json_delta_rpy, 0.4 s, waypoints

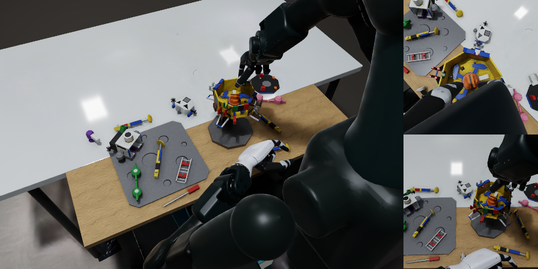R 467 -45 238, 32 30 -90, 70 -71 2, 21, tips -31 61 214, -22 99 207, -28 67 143, -46 80 131, -69 89 130. L 234 -87 134, -20 -93 -30, 97 -23 8, 28, tips 7 69 218, 1 117 214, 16 73 153, 34 84 140, 58 94 142. Camera -140 383 901, 56 -28 -78, -45 -89 0

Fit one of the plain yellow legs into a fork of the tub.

{"right": {"position": {"x": 0.1, "y": 0.1, "z": -0.2}, "grip": 0.29, "index": {"index_x": -0.1, "index_y": -0.5, "index_z": -0.2}}, "left": {"position": {"x": 98.2, "y": 4.2, "z": -79.8}, "rotation": {"roll": 22.7, "pitch": -10.4, "yaw": 9.2}, "grip": 0.28}}
